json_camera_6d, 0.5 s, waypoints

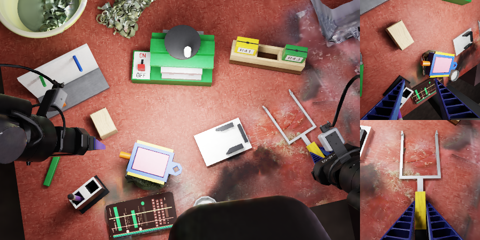R 339 79 1116, -30 -29 91, 85 -52 11, 22. L -197 60 996, 46 9 89, 89 -8 -45, 58. Camera 1120, 0 -23 -97
{"right": {"position": [0.339, 0.079, 1.116], "rotation": [-0.442, -0.803, -0.400, 0.845, -0.522, 0.114], "gripper": 0.022}, "left": {"position": [-0.197, 0.060, 0.996], "rotation": [-0.030, -0.992, 0.119, 0.889, -0.080, -0.450], "gripper": 0.058}}

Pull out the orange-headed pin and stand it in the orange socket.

{"right": {"position": [0.345, 0.083, 1.099], "rotation": [-0.444, -0.798, -0.407, 0.840, -0.529, 0.120], "gripper": 0.041}, "left": {"position": [-0.177, 0.073, 1.015], "rotation": [-0.490, -0.817, 0.303, 0.738, -0.574, -0.353], "gripper": 0.045}}
